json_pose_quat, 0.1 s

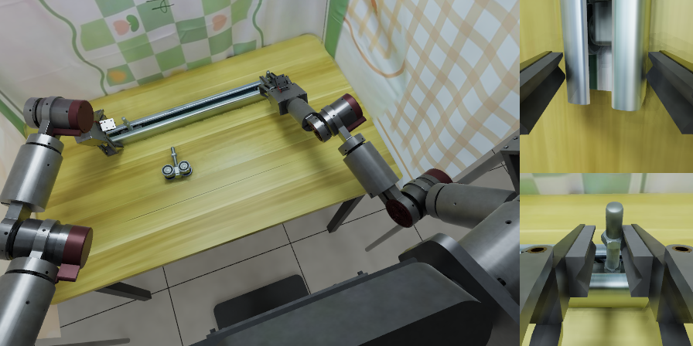R 658 -219 73, 86 3 -50, 3 -100 0, 19. L 652 266 28, 34 -16 -93, -94 -2 -34, 59. Camera 20 40 954, 37 -14 -92, -34 -94 0
{"right": {"position": [0.658, -0.219, 0.073], "rotation": [0.009, -0.867, -0.011, -0.498], "gripper": 0.019}, "left": {"position": [0.652, 0.266, 0.028], "rotation": [0.065, -0.690, 0.698, -0.178], "gripper": 0.059}}

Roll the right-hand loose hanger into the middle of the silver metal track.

{"right": {"position": [0.658, -0.205, 0.073], "rotation": [0.014, -0.867, -0.018, -0.498], "gripper": 0.018}, "left": {"position": [0.653, 0.266, 0.028], "rotation": [0.066, -0.690, 0.698, -0.178], "gripper": 0.052}}
